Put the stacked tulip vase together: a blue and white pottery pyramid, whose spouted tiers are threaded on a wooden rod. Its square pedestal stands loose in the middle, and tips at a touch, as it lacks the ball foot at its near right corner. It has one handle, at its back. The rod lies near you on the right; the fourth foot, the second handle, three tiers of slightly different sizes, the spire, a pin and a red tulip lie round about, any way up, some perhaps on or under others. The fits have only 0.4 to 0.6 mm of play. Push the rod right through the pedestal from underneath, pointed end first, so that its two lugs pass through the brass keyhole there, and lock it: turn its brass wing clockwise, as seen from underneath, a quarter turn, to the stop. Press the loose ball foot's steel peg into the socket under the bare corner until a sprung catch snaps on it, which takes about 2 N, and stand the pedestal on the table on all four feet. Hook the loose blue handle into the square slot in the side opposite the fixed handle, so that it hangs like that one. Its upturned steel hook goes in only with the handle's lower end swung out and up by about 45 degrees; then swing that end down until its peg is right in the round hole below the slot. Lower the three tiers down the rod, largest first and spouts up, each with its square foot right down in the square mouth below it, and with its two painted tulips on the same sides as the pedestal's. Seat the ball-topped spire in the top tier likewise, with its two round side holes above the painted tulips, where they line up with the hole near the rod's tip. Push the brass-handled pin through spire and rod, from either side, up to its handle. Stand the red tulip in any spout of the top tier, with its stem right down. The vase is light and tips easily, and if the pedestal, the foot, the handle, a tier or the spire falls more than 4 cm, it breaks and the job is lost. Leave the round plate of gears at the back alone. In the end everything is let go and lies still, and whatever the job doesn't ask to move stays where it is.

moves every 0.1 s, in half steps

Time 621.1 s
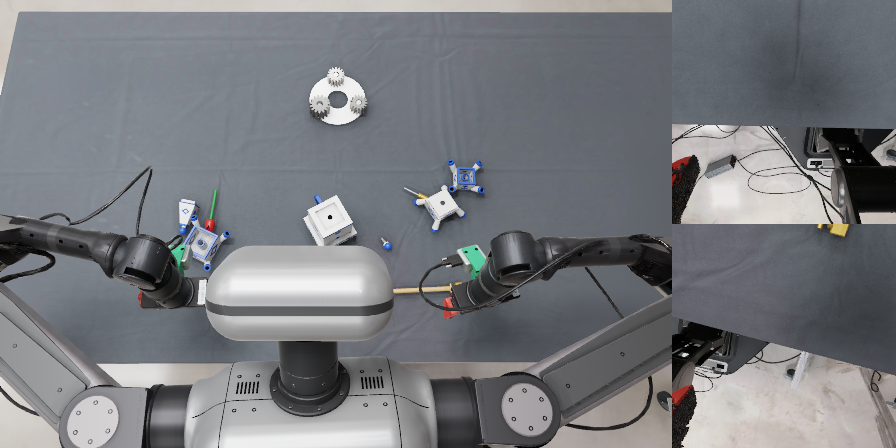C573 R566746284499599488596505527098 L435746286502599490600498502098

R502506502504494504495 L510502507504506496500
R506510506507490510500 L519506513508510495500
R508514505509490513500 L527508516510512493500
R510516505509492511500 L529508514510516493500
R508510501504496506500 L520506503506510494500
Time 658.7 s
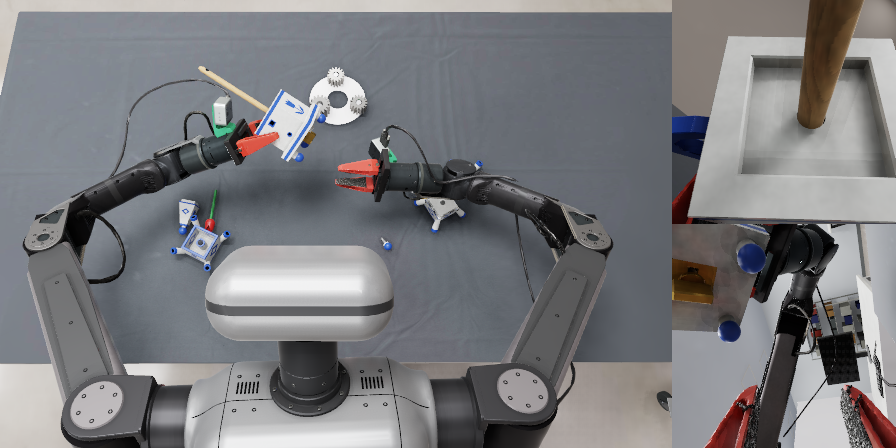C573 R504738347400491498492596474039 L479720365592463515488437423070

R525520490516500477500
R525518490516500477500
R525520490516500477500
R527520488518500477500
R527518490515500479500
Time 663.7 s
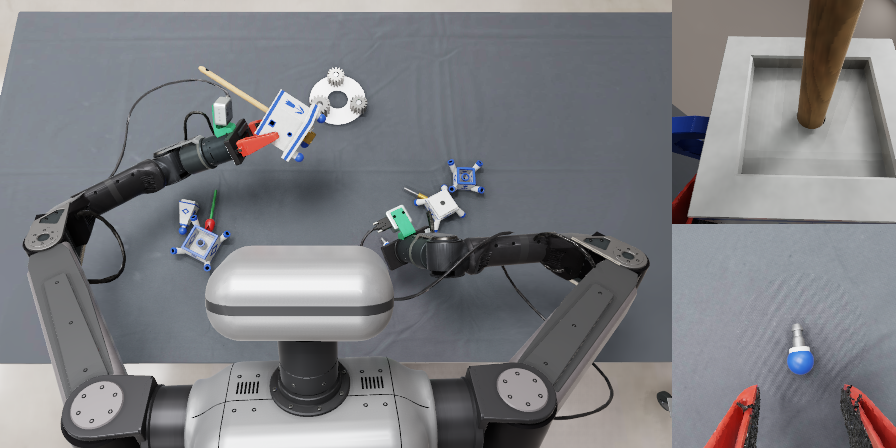C573 R534775322475590536589507545039 L479720365592463515488437423070

R501506492502498496500
R502506494
R501506492502498496500
R503504492502498496500
R501504492502498496500
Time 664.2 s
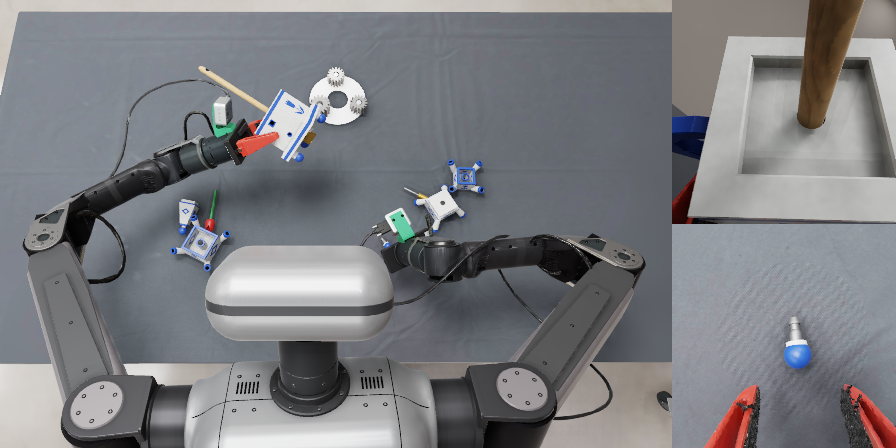C573 R535775322478590538589503546039 L479720365592463515488437423070

R500506494502498496500
R498504494
R500502496
hold
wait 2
R498512504500496500500
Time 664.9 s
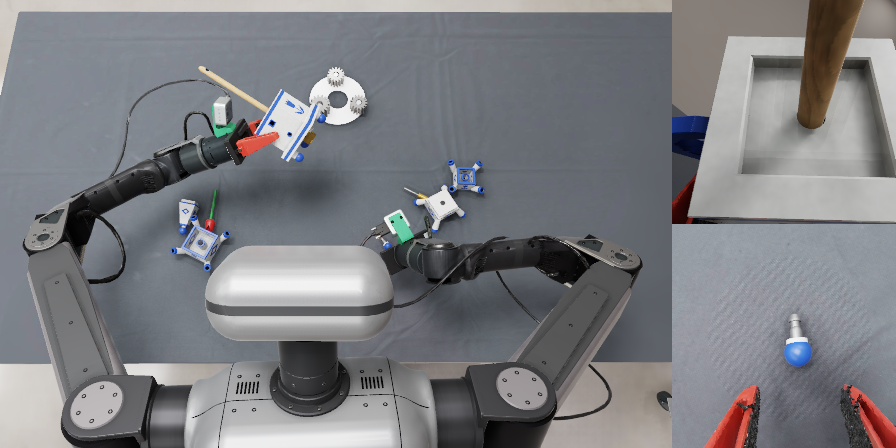C573 R535776321478590538588501547039 L479720365592463515488437423070

R495520512496490500500
R495526516494490500500
R497518514496494500500
R495518510496496502500
R493524508
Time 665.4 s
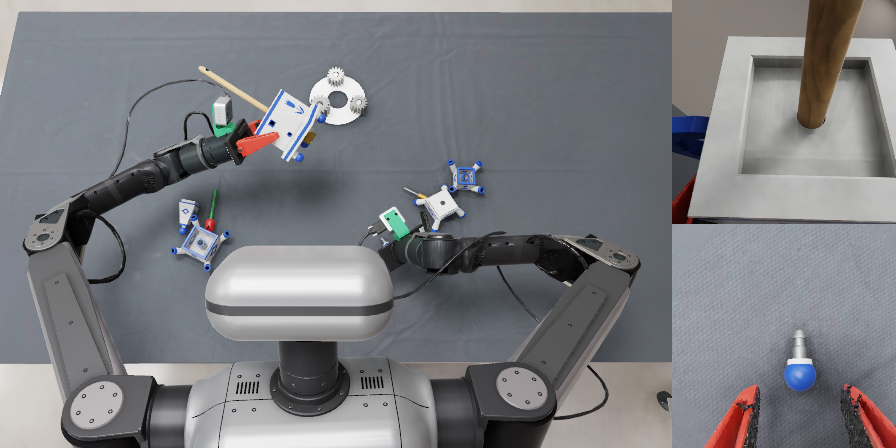C573 R534781324476591534585503553039 L479720365592463515488437423070

R496528506496498500500
R492528503
R492524507
R492518505
R494514504
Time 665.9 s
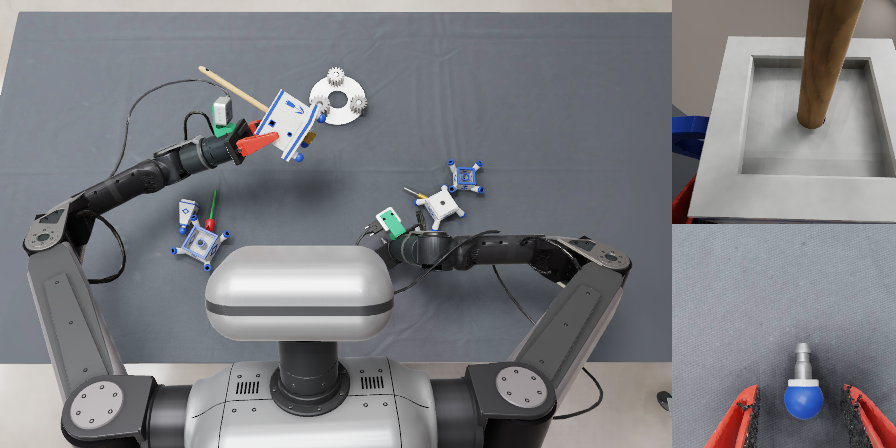C573 R533786325475591532584504554039 L479720365592463515488437423070

R496514504
R498510504500500500461
R498506502502500500461
R498502502502500500476
R498502500500500500484
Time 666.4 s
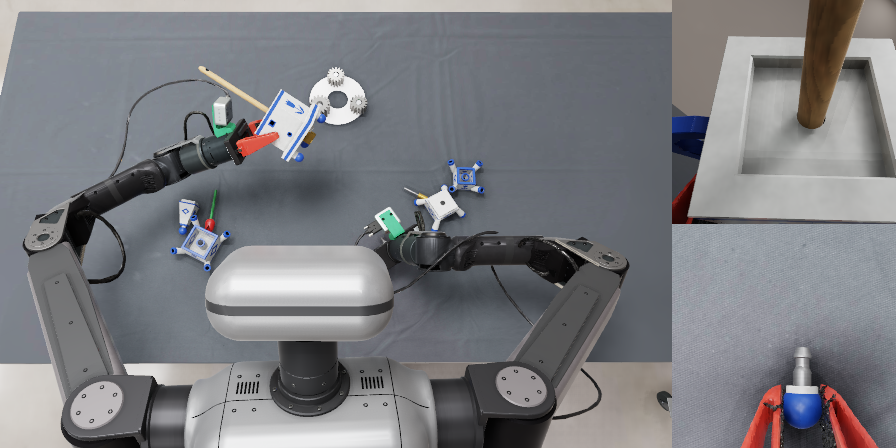C573 R532787326475591533584503554017 L479720365592463515488437423070

R498502500498500500484
R498502500498500502484
R502498502
R504494502
R506482502
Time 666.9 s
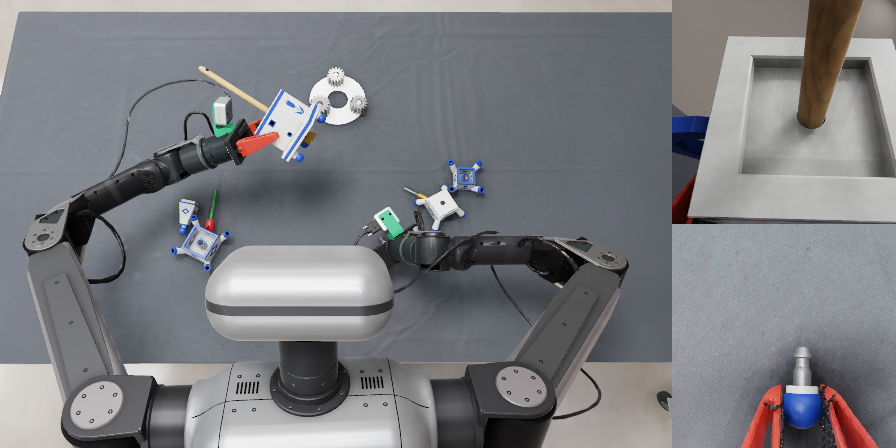C573 R532787326475591533584504554017 L479720365592463515488437423070

R506470500500502498490
R506458504
R506456506
R506470506
R508486507
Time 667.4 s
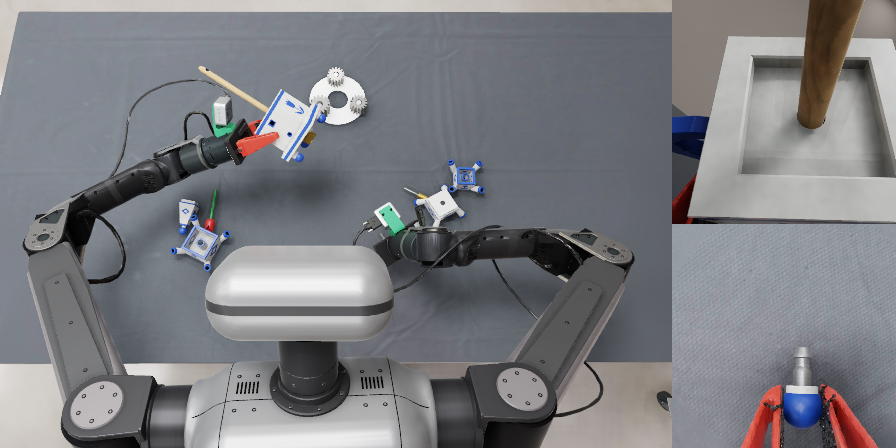C573 R531780326475591533584503554017 L479720365592463515488437423070

R508496503
R508496503
R508496503
R506496502
R504496500
hold
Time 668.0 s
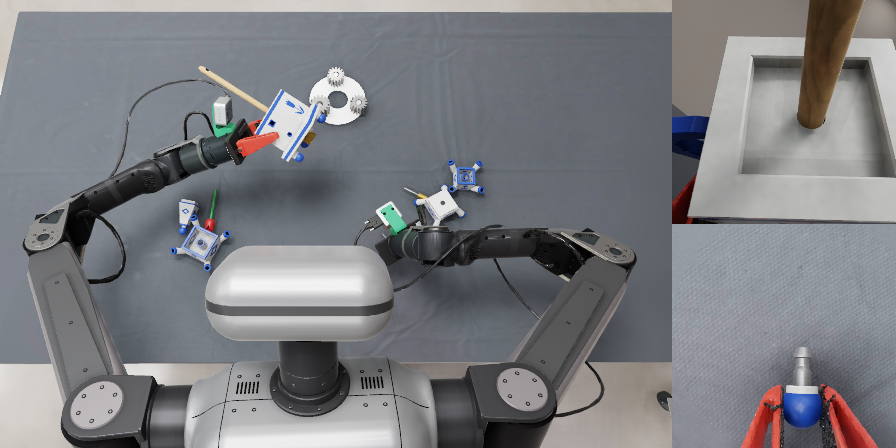C573 R532780326475591533584503554017 L479720365592463515488437423070

hold
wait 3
R481464517514490501490
R462428534528482502490
R451408545536478502490
R447406545536476502490
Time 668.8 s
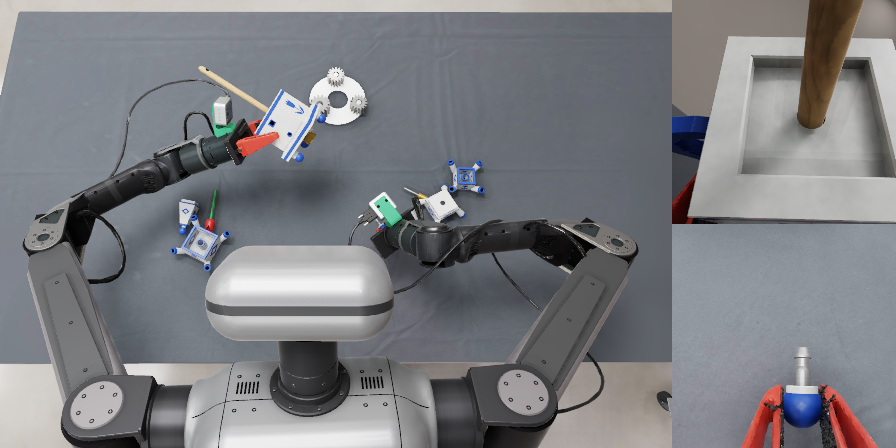C573 R527767332472585545578494562017 L479720365592463515488437423070

R447406541536478502490
R449406543536478502490
R447406541536476502490
R447404541536478504490
R447404539536478504490
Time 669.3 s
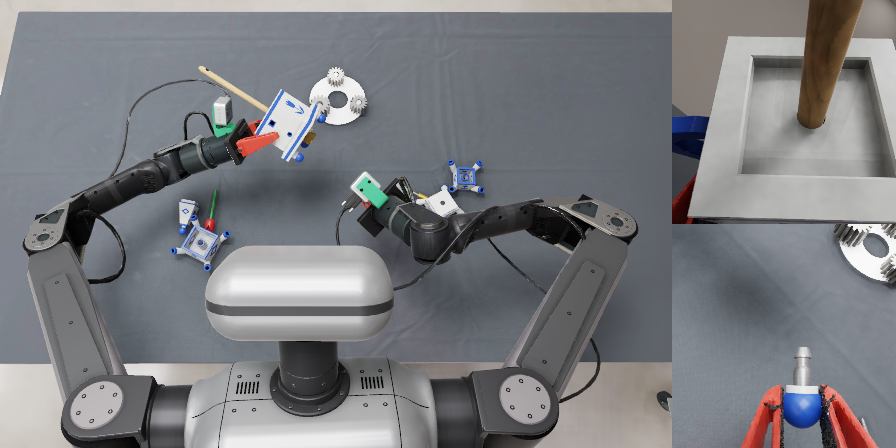C573 R517745342461568562567474570017 L479720365592463515488437423070

R447404539536478502490
R449404541536478502490
R449404543536478502490
R451410543534482502490
R451414541532484502490
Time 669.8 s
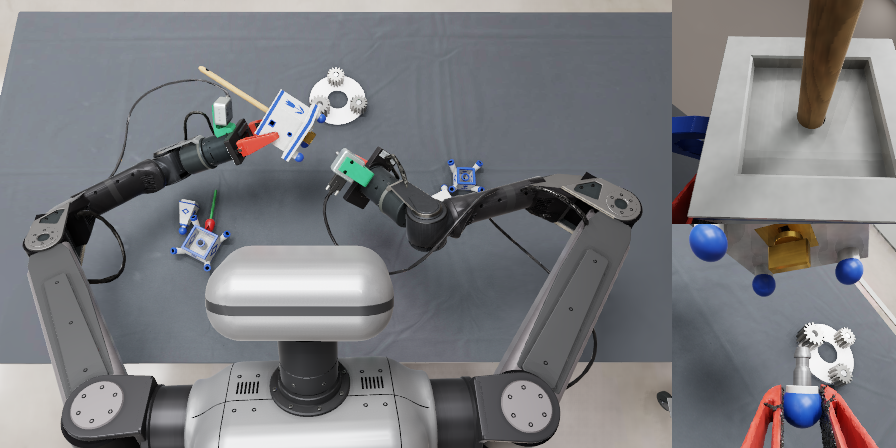C573 R507723352449548571555455570017 L479720365592463515488437423070

R448432535522486501490
R448448531514490501490
R463470518508494501490
R478488505
R490498499
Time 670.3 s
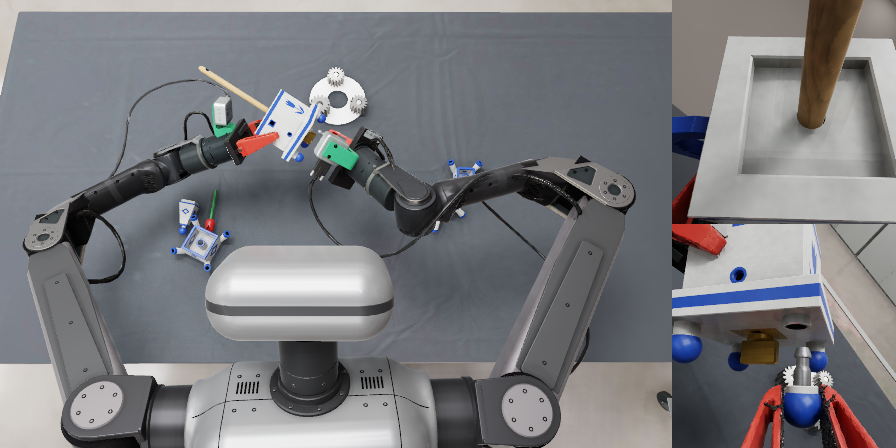C573 R500715357445541573552449568017 L479720365592463515488437423070

R492500499
R492500499
R492500499
R494500500
hold
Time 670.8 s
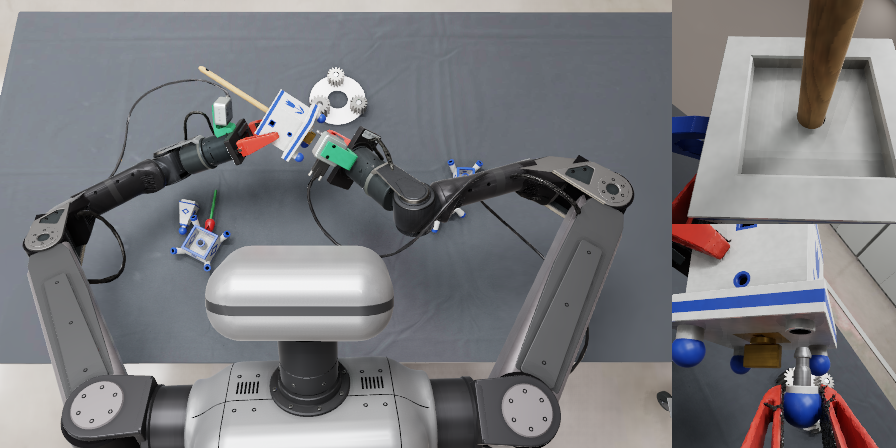C573 R499715357445541573552449569017 L479720365592463515488437423070

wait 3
R498500502
hold
R496500502500502498490
R496500502
R494498502
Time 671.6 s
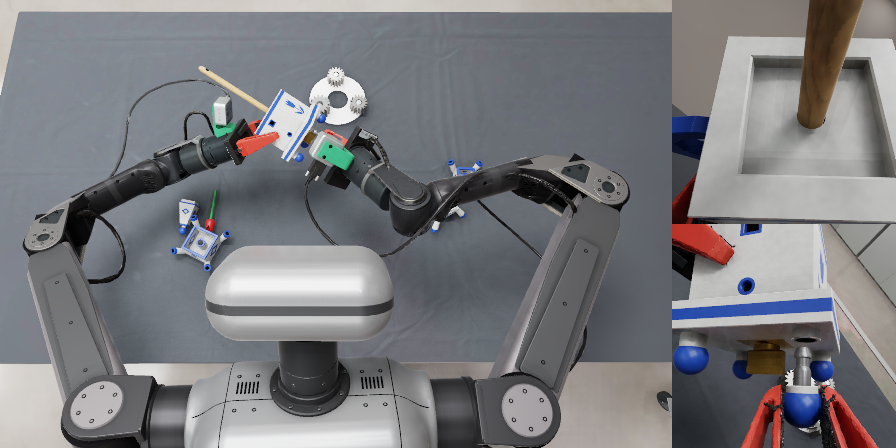C573 R498715357445542573551448568017 L479720365592463515488437423070

R496498504
R498496506
R498496504
R498496504
R496496504
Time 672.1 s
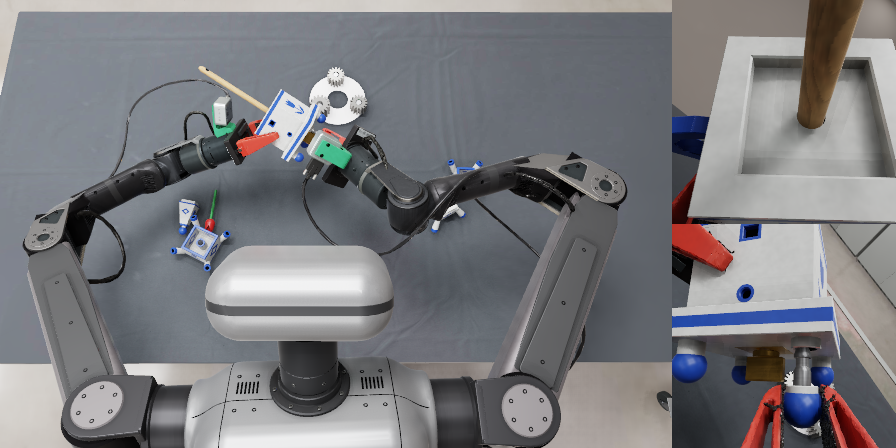C573 R497715358445541573551448568017 L479720365592463515488437423070

R496496504
R496496502
hold
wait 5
R498500502
R496498502
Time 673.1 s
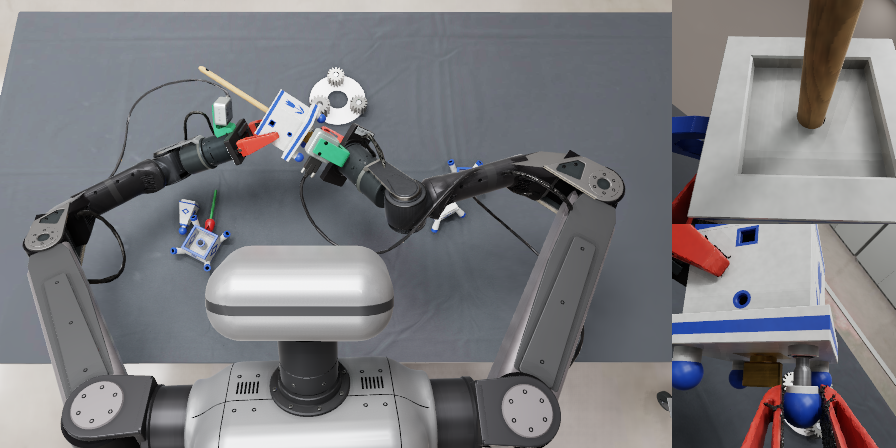C573 R496714358446542573551448568017 L479720365592463515488437423070

R496498502
R496498502
R496498502
R496498502
R494498502
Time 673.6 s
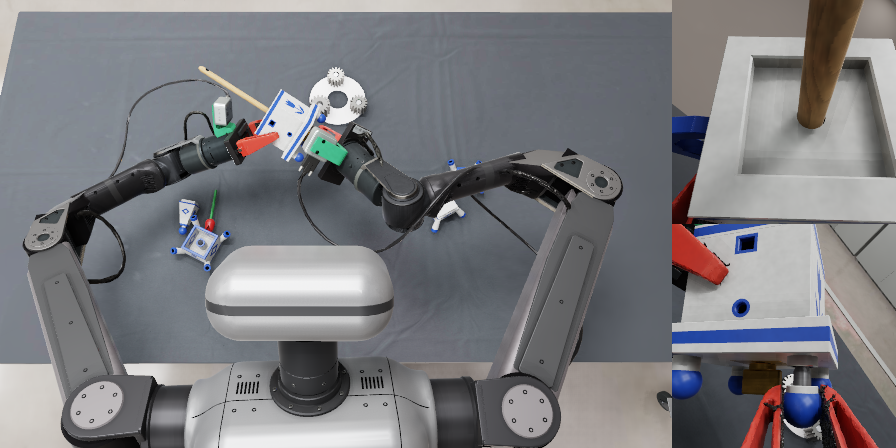C573 R495714359446542573552448568017 L479720365592463515488437423070

R496498502
R496498502
R496498502
R496498502
R494498502
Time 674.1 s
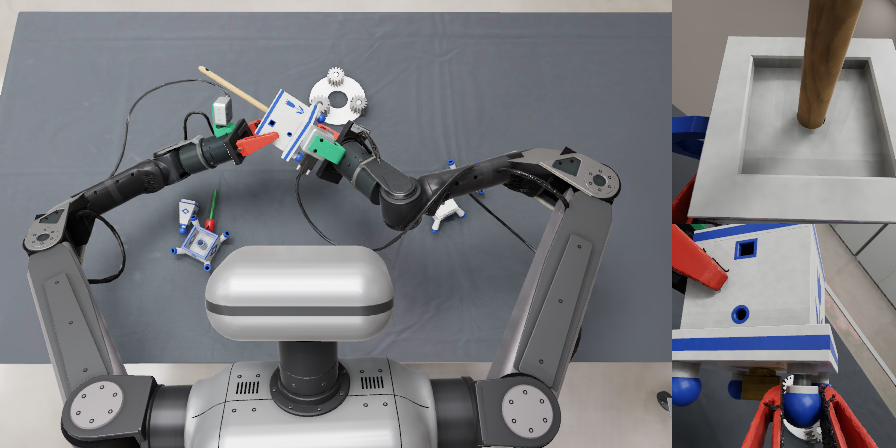C573 R495713359446542573552448568017 L479720365592463515488437423070

R494498502
R494498504
R494498502
R494498502
R496498502
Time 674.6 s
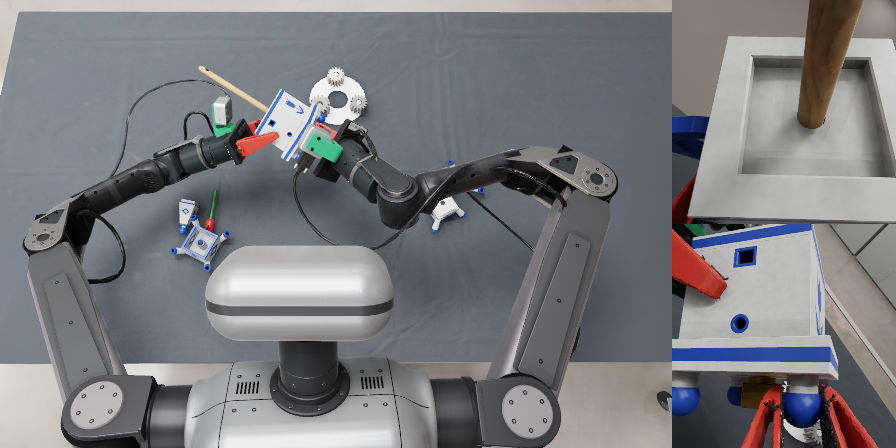C573 R494713359446542573552448568017 L479720365592463515488437423070

R494498502
R494496502
R492496501
R492496501
R490498501
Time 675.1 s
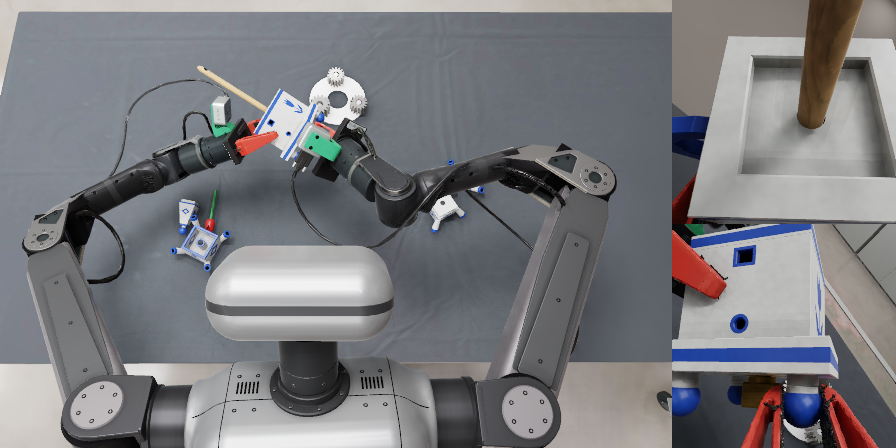C573 R493713360447543573552448568017 L478721366592463516488437423070

R490498501 L504500498
R490496499 L504500496
R490496499 L504500496
R490496499 L504498496
R492496497 L504498496
R492496497 L504500496
R492496497 L504500496
R492496497 L504498496
R492496497 L504498496
R492498497 L504500496
R496500496 L504500496
R498500496 L504500496
R500500494 L504500496
R502502494 L504500496
R504502496 L504500496
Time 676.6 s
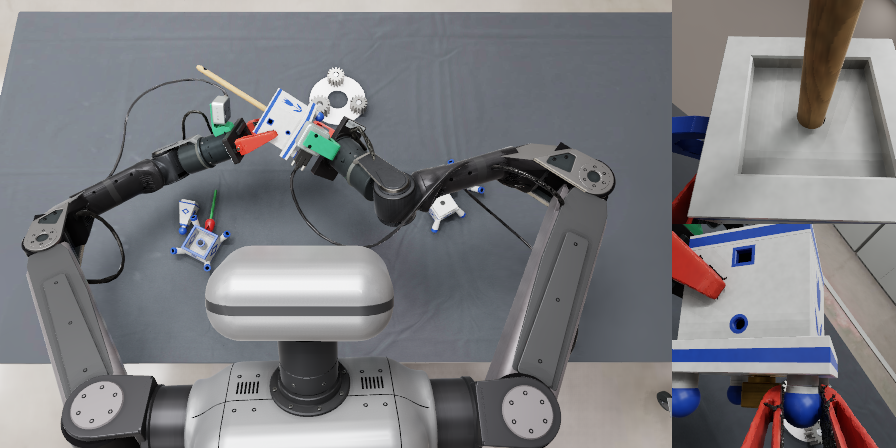C573 R493713360447543573552448568017 L478720366592463516488437423070

R504504496 L504500498
R506504496
R508504497
R508504497
R508504497
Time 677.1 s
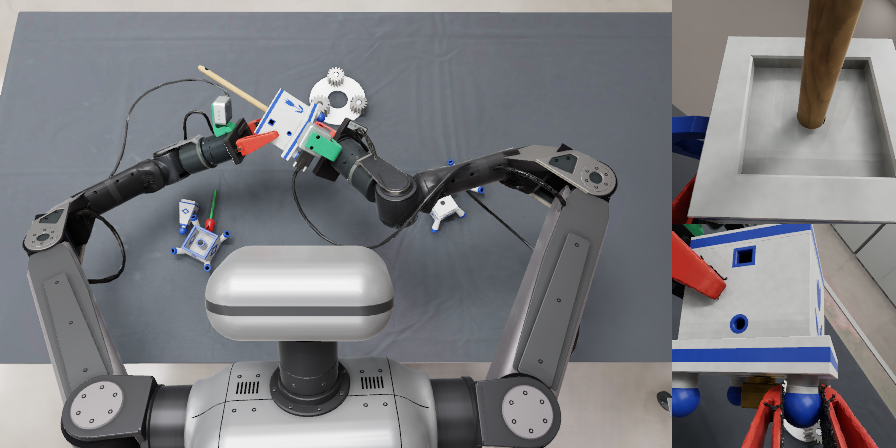C573 R494713360447542573552448568017 L478720366592463516488437423070

R508506497
R508506497
R510506497
R510506497
R508506499
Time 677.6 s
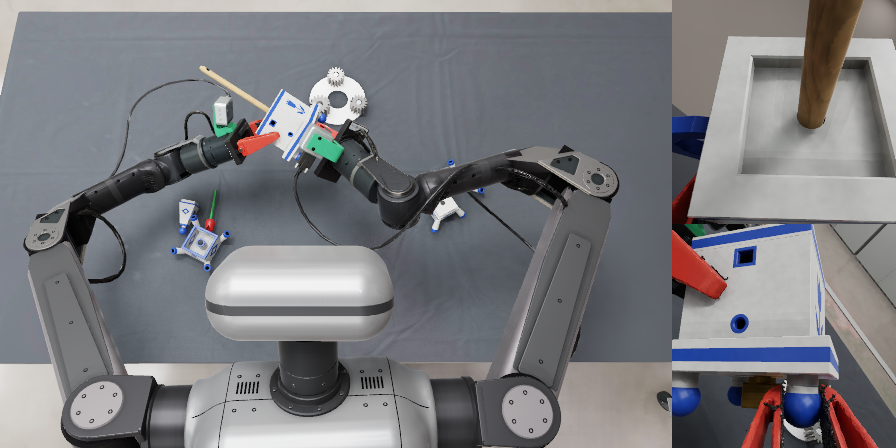C573 R494713359446542573552448568017 L479720365592463515488437423070

R508506499 L496500502
R506506498 L496500502
R506506498 L496500502
R506506498 L496500502
R506504500 L496500502
R506504500 L496500502
R504504500 L496500502
R502502502498502498514 L498510496499496510490
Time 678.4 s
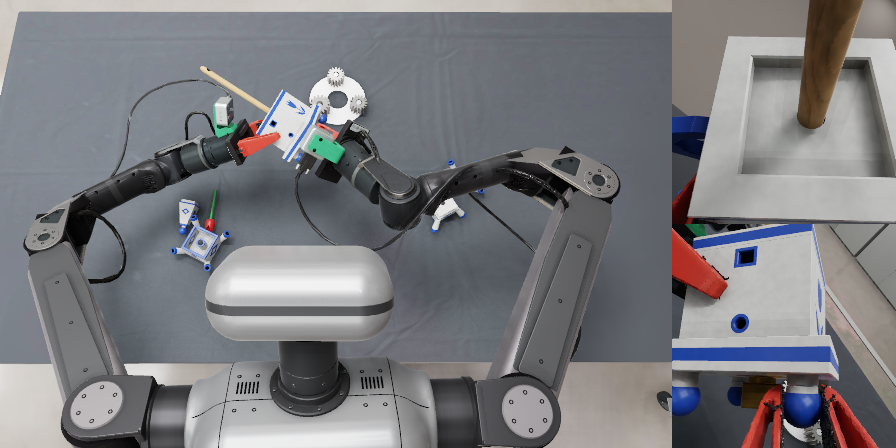C573 R495713359446542573552448568018 L479721365592464515488437423070

R500500502 L501522490501494518490
R498494506500500500496 L501526486504492524490
R496494504502500500490 L492518493503492518490
R496490504504500502509 L495520492503492518490
R500488504504500502511 L501530488503492522490
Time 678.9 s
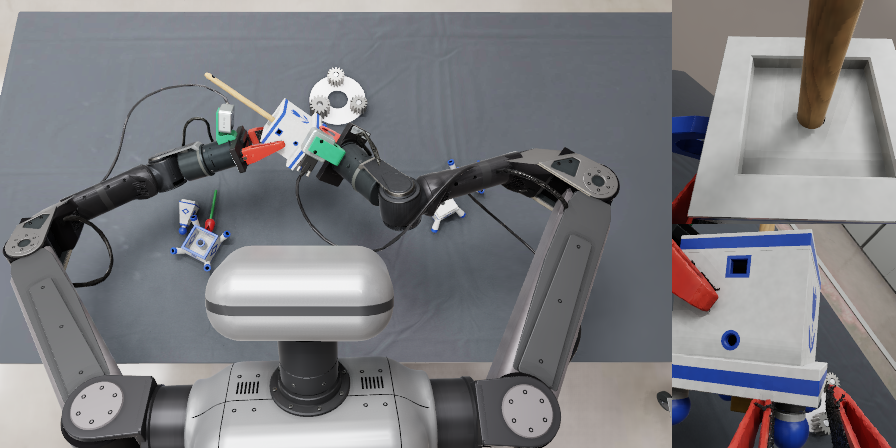C573 R495716358447545572552450569027 L480724362595478520502436423070

R498484502504500502507 L505538484504492526490
R494480504506498502500 L505532488505494520490
R496474502510498503500 L507536486505494520490
R500474500510498505500 L509544481506492524490
R502474498510498505500 L509550479506492528490
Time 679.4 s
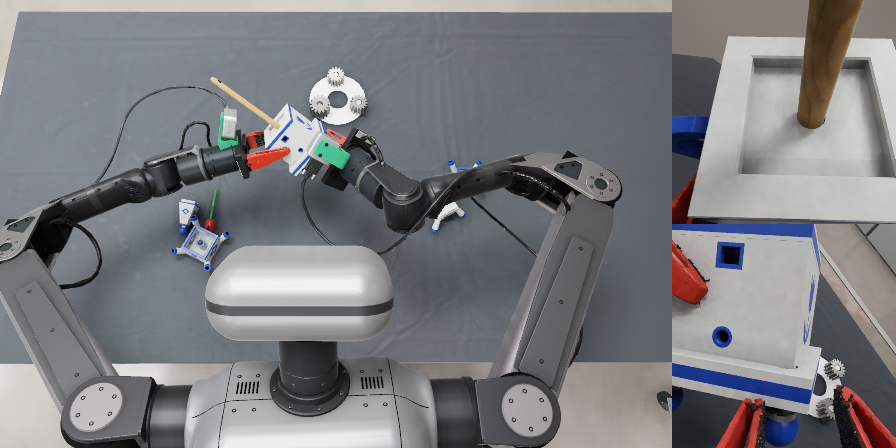C573 R498719357449549571552452571032 L481725360597491525515441421070

R496468502512496505500 L507548484503494522490
R502460502514498505500 L505552486503492522490
R508458501516498505500 L505560484504490524490
R512456499516498507500 L503568484504490526490
R514456499516498507500 L499570486502488526490
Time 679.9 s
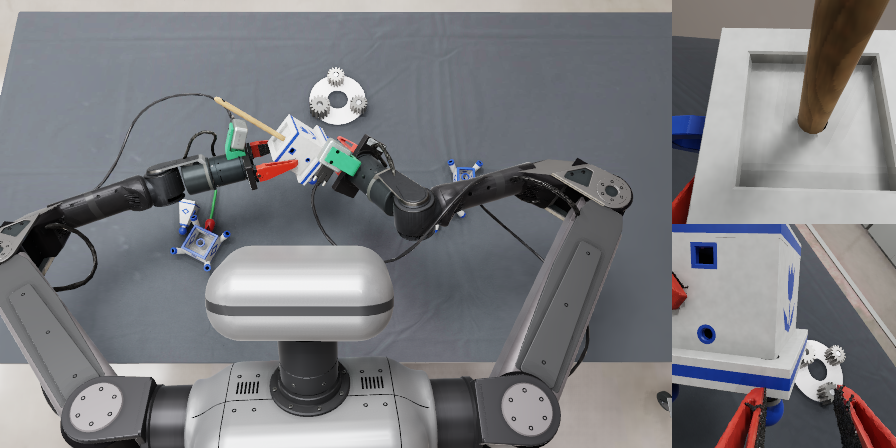C573 R502718354448546572552450569032 L484732356595505530528447420070

R512460497514498505500 L499562486502490524490
R532490496502506498500 L499530482499496512490
R538498498500508500500 L498506494505496510490
R538498498500508500500 L494512500505494512490
R540500499498508498500 L494514500505494512490
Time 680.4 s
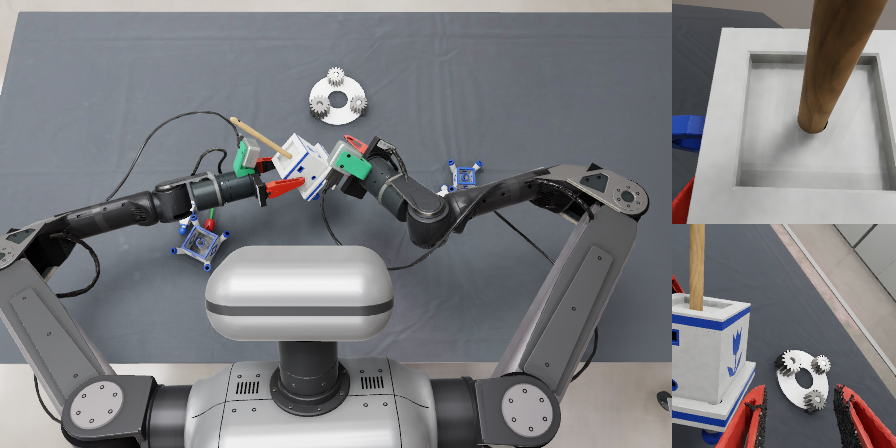C573 R506715352448543574553449567032 L485740352593517534538452421070

R538500496498508498500 L494514498505494512490
R532498498500506500500 L494510498503494510490
R532500498500506500500 L496510498505494510490
R536500498498508498500 L498514496507496512490
R538500498498508498500 L498518494507496512490
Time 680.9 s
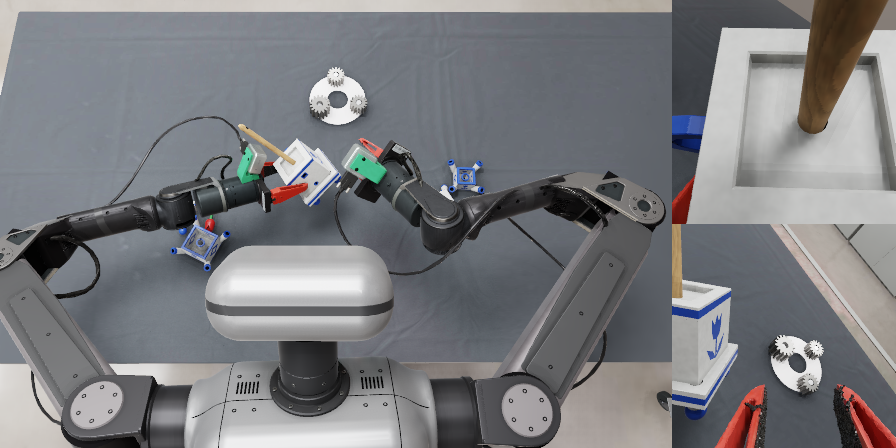C573 R513715351451543575555449566032 L486743350590524537544458421070

R538500498500508498500 L498520494505496512490
R540502499498510500500 L500520494507496514490
R538502498498508500500 L502518494505496514490
R538500498500508498500 L503518490505496512490
R538502496500508498500 L503518490505496512490
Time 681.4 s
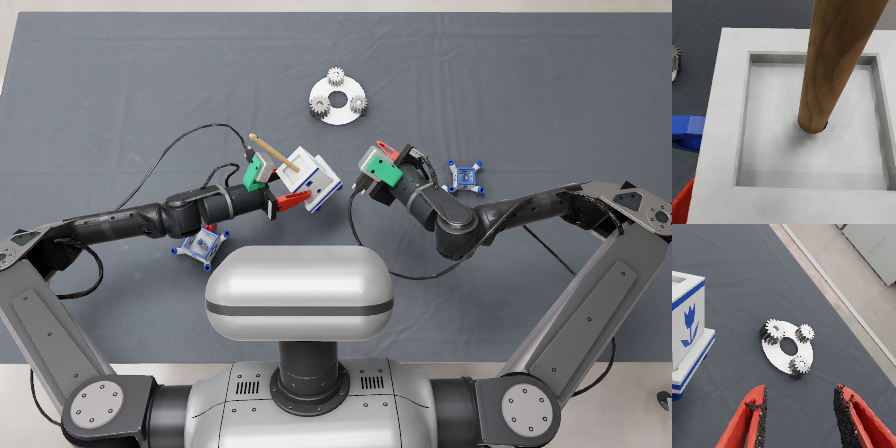C573 R520715350454544577558449563032 L487746348586532540550465421070

R538502496498508498500 L503522490505496514490
R540502497498508498500 L503522492507496514490
R540502497498508500500 L503520490507496514490
R532502498498508500500 L500516494505496512490
R532502498500508498500 L502516494505496512490
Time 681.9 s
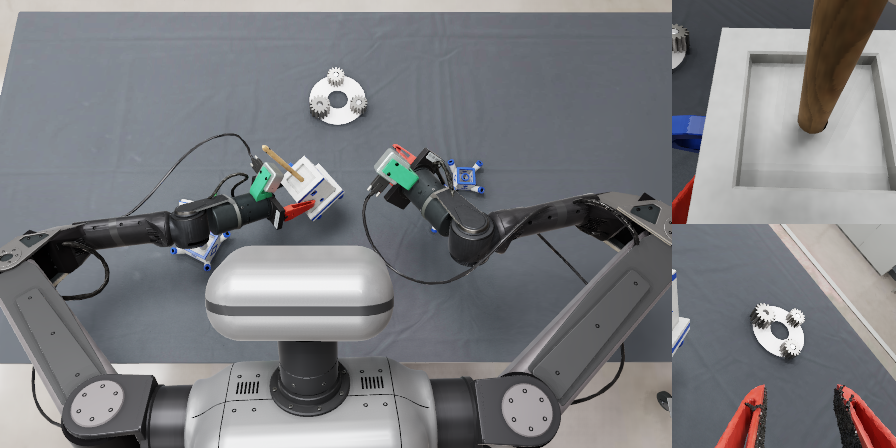C573 R527716348458545579560449561032 L488751345580540544556473422070

R532502494498506498500 L502520494507494514490
R538502494498508498500 L503524490509494515490
R540500497500508498500 L505522488509494515490
R534500496500506498500 L505520490507494514490
R536502496498508500500 L505520490507494514490
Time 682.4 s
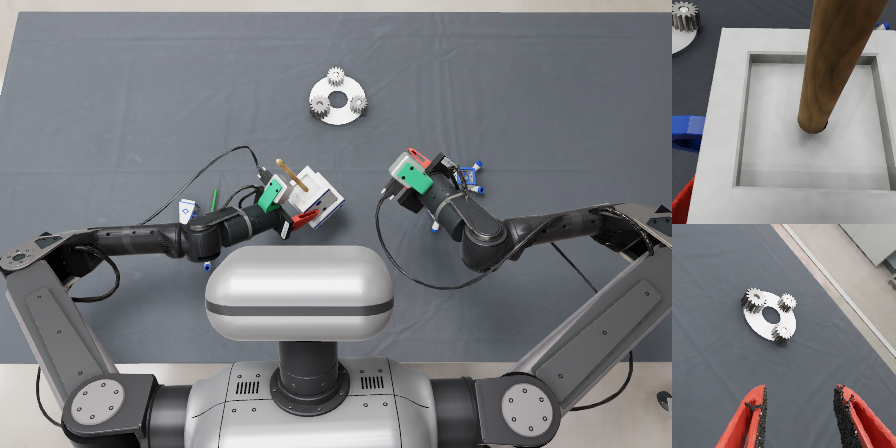C573 R534716347461545580562449559032 L489756342573548549563482424070

R536502496498508500500 L505522490509494517490
R538502496498508498500 L505524488509492517490
R538502494498508498500 L507524488507492514490
R528502496 L507516492507494510490
R528502496 L504518498507494508490
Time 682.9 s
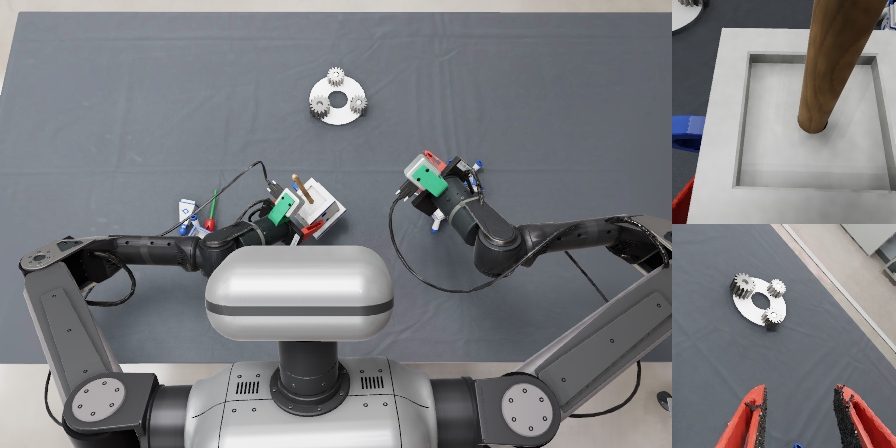C573 R540716346465546581564449557032 L490762338564555553568491427070

R528502496498506500500 L500520500507494510490
R534502496498508500500 L498526500507494510490
R530502496498506500500 L498524502507494508490
R528502496498506498500 L498520504505494508490
R526502496498506498500 L495520508506494506490
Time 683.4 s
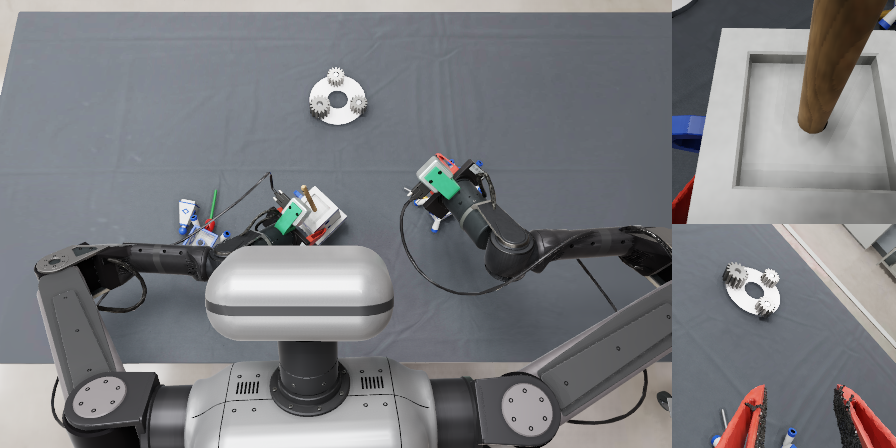C573 R546716344467547582566449555032 L491767336559558556570496429070

R524502496 L495518512506494504490
R524502498500506500500 L493518510506496504490
R522502497500506500500 L493516510506496504490
R520502497 L493514512506496502490
R518500497498504498500 L493514512506496502490
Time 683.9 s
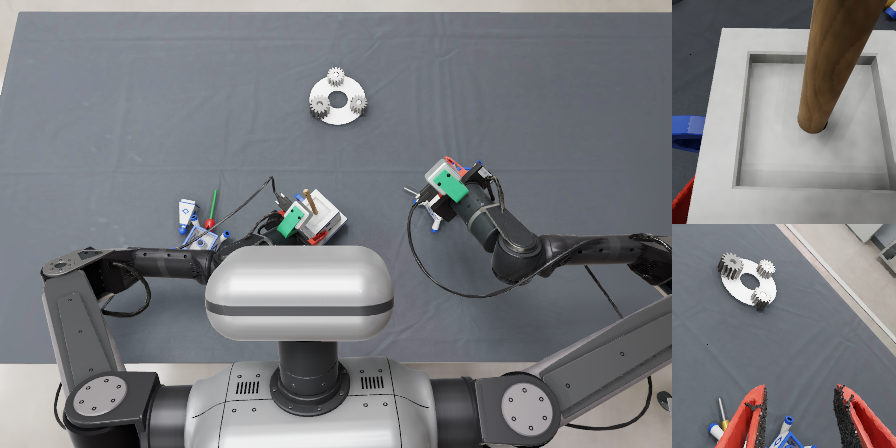C573 R550717343469548582567450554032 L492770336558559556571497429070

R514500499 L493510512506496502490
R512498501 L493506512506498502490
R514500499500504500500 L495506512506498502490
R516500499 L493506512506496502490
R514500499 L493508512506496502490
